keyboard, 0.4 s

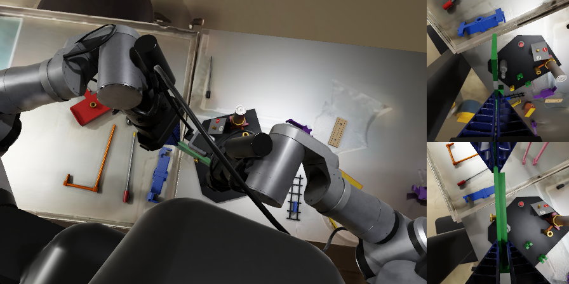R 1 754 135, -41 89 18, 49 6 87, 14. L -88 717 183, 16 97 -17, 49 7 87, 5. Camera 973, 0 97 25, 100 0 0

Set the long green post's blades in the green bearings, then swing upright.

R> a1 f1 s1 x14 L> d1 s1 z51
